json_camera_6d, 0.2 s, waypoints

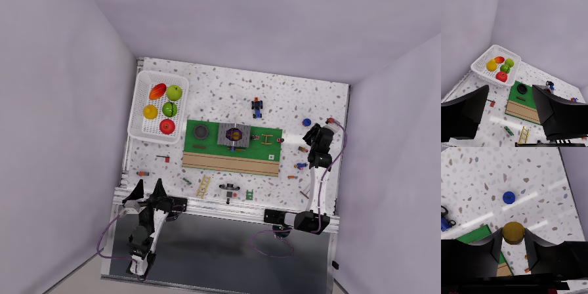R 436 -56 1278, 27 -54 80, 86 51 5, 40. L -288 142 1090, -9 -99 6, 92 -11 -38, 87. Camera 1429, -1 -4 -100
{"right": {"position": [0.436, -0.056, 1.278], "rotation": [0.430, -0.672, -0.602, 0.861, 0.507, 0.049], "gripper": 0.040}, "left": {"position": [-0.288, 0.142, 1.090], "rotation": [-0.385, -0.016, -0.923, 0.918, -0.107, -0.381], "gripper": 0.087}}

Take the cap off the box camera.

{"right": {"position": [0.529, -0.056, 1.341], "rotation": [0.350, -0.516, -0.782, 0.817, 0.576, -0.015], "gripper": 0.029}, "left": {"position": [-0.288, 0.142, 1.090], "rotation": [-0.385, -0.016, -0.923, 0.918, -0.107, -0.381], "gripper": 0.087}}
